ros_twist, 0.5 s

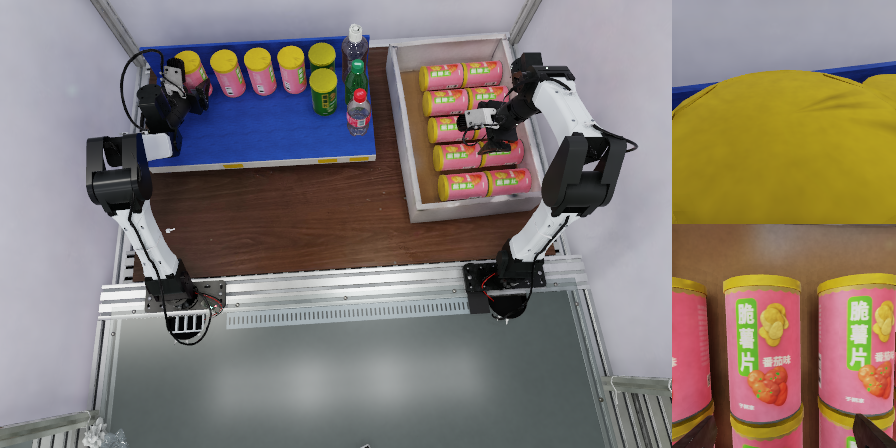R 341 -367 112, 6 34 -94, 100 2 7, 82. L 564 367 122, 92 -32 -21, -33 -94 2, 68. Camera -181 21 1031, 32 -1 -95, -6 -100 -1

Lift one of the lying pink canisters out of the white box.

right_twist: {linear: {x: 0.000, y: 0.000, z: -0.001}, angular: {x: 0.00, y: 0.01, z: 0.00}}
right_gripper: {position: 0.081}
left_twist: {linear: {x: 0.003, y: -0.001, z: -0.001}, angular: {x: 0.00, y: -0.01, z: 0.00}}
left_gripper: {position: 0.058}
